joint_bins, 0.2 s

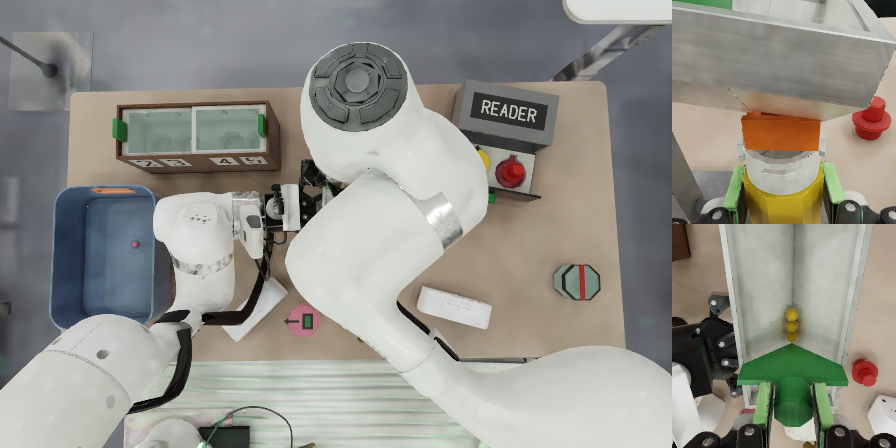R joints 23 28 18 -66 -8 93 42, 570 -15 243, -1 0 -100, -4 -100 0, 25. L joints -23 24 3 -117 -100 118 141, 547 -13 73, 6 -96 -28, -100 -6 1, 47. Camera 457 -1 845, 8 1 -100, -2 -100 -1

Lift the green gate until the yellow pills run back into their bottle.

129 129 128 134 128 124 128 0 128 128 128 128 128 128 128 23
